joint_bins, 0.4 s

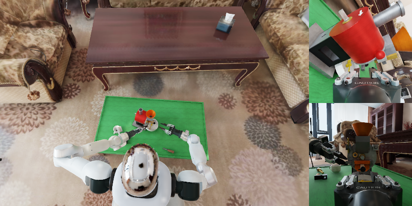R joints -45 61 3 58 36 28 -64, 493 -75 298, 35 94 0, 94 -35 0, 33. L joints 22 -32 57 -100 -118 -10 13, 464 47 315, 61 -74 -29, -16 -47 87, 25. Camera -85 -34 1651, 51 2 -86, 8 -100 2

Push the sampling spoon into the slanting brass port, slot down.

128 128 128 128 128 128 128 87 131 141 128 120 128 128 133 64
